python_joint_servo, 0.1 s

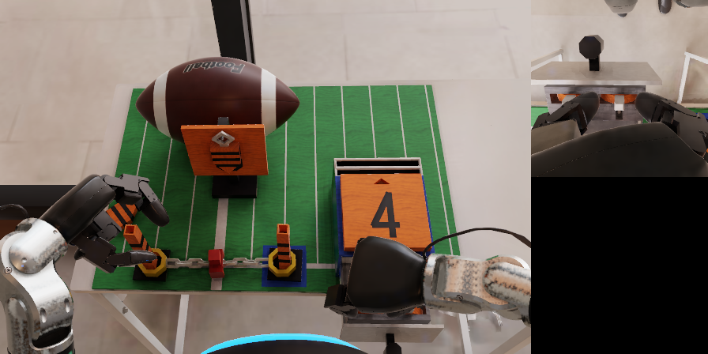R joints -51 -75 84 -14 -39 -18 -17, 211 -109 75, -2 0 -100, 4 100 0, 35, tips -13 62 129, -14 105 126, -48 44 59. L joints -16 30 15 -26 26 36 -67, 269 150 196, -20 -77 -61, 98 -22 -4, 36, tips 10 64 125, 11 108 131, 47 44 55. Camera 3 -6 757, 52 3 -85, -3 -100 -5
right.servo_j([-0.888, -1.307, 1.466, -0.251, -0.673, -0.313, -0.302])
right.gripper.move(0.035)
right.move_thumb(-0.013, 0.062, 0.129)
right.move_index(-0.014, 0.105, 0.126)
right.move_middle(-0.048, 0.044, 0.059)
left.servo_j([-0.287, 0.516, 0.257, -0.462, 0.452, 0.623, -1.164])
left.gripper.move(0.036)
left.move_thumb(0.010, 0.064, 0.125)
left.move_index(0.011, 0.108, 0.131)
left.move_middle(0.047, 0.044, 0.055)

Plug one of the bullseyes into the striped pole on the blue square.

right.servo_j([-0.883, -1.285, 1.466, -0.229, -0.702, -0.303, -0.320])
right.gripper.move(0.040)
right.move_index(-0.014, 0.104, 0.126)
left.gripper.move(0.042)
left.move_thumb(0.010, 0.064, 0.124)
